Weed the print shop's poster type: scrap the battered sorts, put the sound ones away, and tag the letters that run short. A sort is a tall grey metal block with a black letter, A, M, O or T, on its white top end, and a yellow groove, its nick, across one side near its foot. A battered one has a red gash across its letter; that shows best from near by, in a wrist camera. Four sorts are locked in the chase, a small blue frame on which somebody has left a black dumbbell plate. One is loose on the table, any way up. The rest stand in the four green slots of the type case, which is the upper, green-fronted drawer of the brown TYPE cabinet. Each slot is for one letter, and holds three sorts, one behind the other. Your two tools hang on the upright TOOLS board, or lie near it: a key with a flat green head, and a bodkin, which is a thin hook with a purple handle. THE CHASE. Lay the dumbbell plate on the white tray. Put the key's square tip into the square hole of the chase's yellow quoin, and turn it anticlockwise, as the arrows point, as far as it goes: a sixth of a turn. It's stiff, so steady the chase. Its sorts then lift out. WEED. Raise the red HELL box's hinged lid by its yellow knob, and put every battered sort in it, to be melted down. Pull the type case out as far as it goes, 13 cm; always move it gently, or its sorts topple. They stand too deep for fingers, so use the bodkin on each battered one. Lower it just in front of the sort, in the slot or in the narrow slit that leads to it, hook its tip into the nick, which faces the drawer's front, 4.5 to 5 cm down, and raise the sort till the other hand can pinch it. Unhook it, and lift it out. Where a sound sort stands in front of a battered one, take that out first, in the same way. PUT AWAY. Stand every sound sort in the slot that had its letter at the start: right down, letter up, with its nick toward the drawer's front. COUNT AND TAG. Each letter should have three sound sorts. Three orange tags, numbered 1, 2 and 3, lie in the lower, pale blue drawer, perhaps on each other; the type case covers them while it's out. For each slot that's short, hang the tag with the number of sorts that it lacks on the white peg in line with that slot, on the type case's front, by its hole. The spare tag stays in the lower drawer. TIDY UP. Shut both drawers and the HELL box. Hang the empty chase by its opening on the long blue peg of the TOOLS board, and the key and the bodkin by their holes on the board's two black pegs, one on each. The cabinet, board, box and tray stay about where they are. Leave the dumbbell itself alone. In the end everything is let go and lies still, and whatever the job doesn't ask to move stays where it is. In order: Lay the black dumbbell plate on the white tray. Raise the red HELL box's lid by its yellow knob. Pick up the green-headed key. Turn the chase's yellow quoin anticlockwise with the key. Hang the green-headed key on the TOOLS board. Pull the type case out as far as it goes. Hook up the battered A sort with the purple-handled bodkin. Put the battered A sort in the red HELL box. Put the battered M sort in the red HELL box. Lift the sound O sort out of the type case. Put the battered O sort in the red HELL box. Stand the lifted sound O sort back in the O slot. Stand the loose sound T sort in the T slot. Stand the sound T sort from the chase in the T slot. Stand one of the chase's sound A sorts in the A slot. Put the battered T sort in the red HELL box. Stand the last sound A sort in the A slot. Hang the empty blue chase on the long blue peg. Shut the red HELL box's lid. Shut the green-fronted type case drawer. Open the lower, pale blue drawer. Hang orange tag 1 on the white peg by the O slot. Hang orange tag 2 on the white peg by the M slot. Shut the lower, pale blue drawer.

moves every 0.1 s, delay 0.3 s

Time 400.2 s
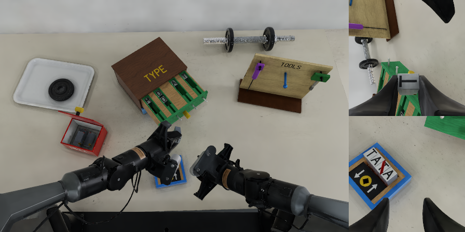C568 R523691291447576538550492586035 L509674310561557555477580444022

R497495498506493504500 L505495533485485488490
R498496498507492503500 L505495533485486489490
R499498496510488504500 L505496528488488491490
R500499496513484504500 L504497524490491492490
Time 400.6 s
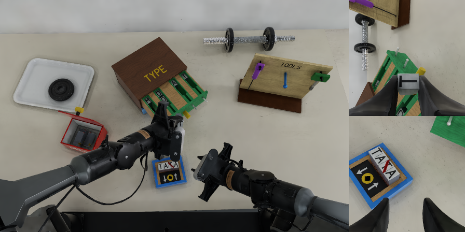C568 R524692291443573537542487590035 L511672322558558557500570428022

R500500496514480505500 L504496524489490491490
R498501497514478505500 L504496528488489490490
R494510496505476504526 L505494532487488488490
R491517496498474503526 L506493535486487487490
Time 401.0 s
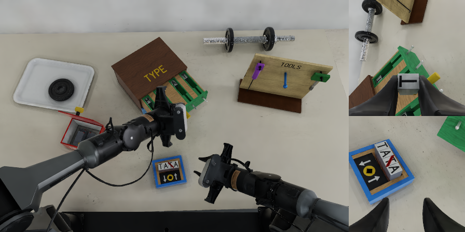C568 R525693291437569536530479593035 L513671330558559557513562422022

R487521498490475505540 L506495536484487486490
R483519502488476507530 L506498536484487486490
R481515505487478510531 L505503534484489487490
R482515505487480511518 L505506533483489486490
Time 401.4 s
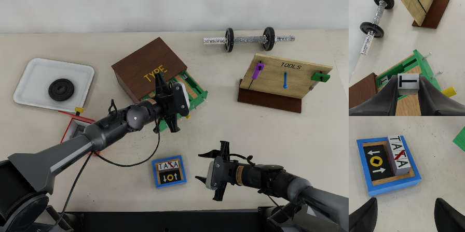C568 R524701291429569514504483599080 L515669342558559556535544417022

R485511503490483511508 L505509531483490485490
R489506502493486510500 L505509528485491486490
R492500501496490508500 L504507521489494489490
R494497500498494506500 L503506517492496491490
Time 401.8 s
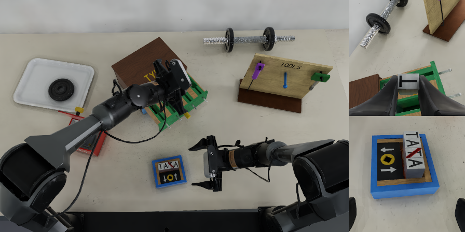C568 R520708293424565492487497599104 L517671352560559554550525417022

R496495499499497505500 L502505514493497493490
R497494499500499504500 L502504513494498493490
R497493500500499504500 L502503512495498494490
R497493500500499504500 L501501508497499496490
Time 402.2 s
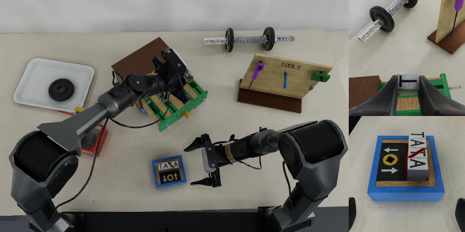C568 R519710293423561484480501598104 L518674359563558552559508420022

R497493500500499504500 L501502504
R497495500500499503500 L500504502
R498497500 L500506502500501499490
L499508502
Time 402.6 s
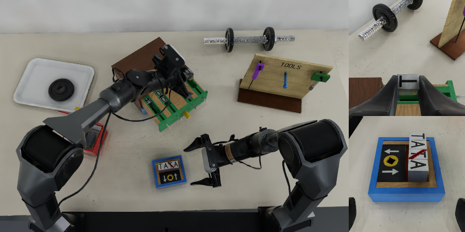C568 R518709293421559483480501598104 L519676361564557551561502421022

L498506501
L498504501
L498503500
L497502500
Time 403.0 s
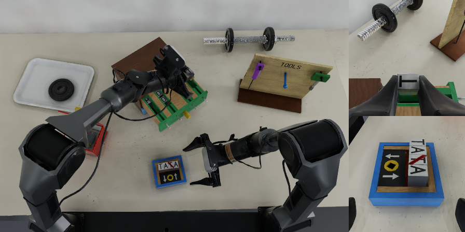C568 R518708293421558483479500598104 L519677362565556551561502421022

L497502500
L498502500
L498502499
L499502499
hold
